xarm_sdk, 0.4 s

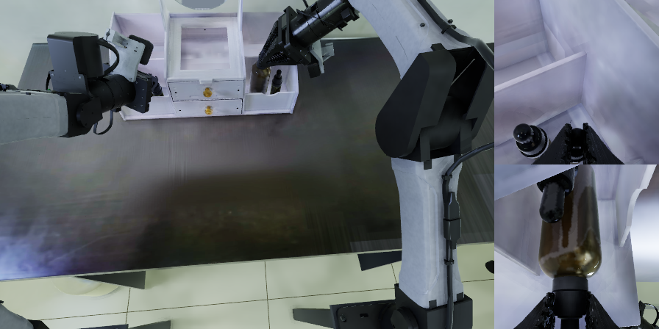R 513 -99 131, 11 65 -76, -99 12 -3, 22. L 500 145 88, 72 -42 -55, -50 -87 0, 10. Camera 54 -1 567, 44 -8 -90, -8 -100 5
right.set_servo_cartesian([513.3, -98.7, 131.2, -177.4, 40.8, -95.5])
right.set_gripper_position(200)
left.set_servo_cartesian([500.0, 145.2, 87.7, 179.9, -56.3, -29.8])
left.set_gripper_position(92)

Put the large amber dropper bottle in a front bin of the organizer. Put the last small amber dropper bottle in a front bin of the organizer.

right.set_servo_cartesian([509.1, -95.6, 125.5, -178.6, 39.8, -96.2])
right.set_gripper_position(0)
left.set_servo_cartesian([498.1, 147.2, 82.8, 180.0, -56.0, -29.5])
left.set_gripper_position(0)
